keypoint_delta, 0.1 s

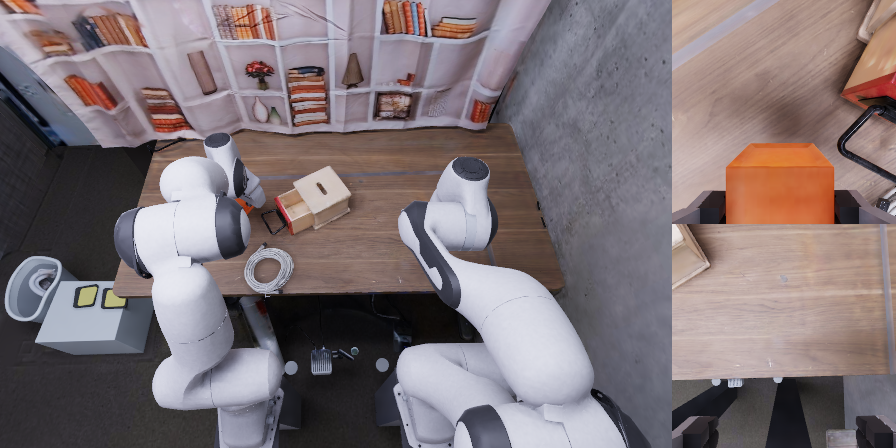R 250 848 459, -1 100 4, 100 1 -1, 78. L -318 1033 690, 0 100 0, 85 0 -52, 54. Camera 1162, 0 87 50, 100 0 0

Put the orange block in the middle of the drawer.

L545464498490500496511500503
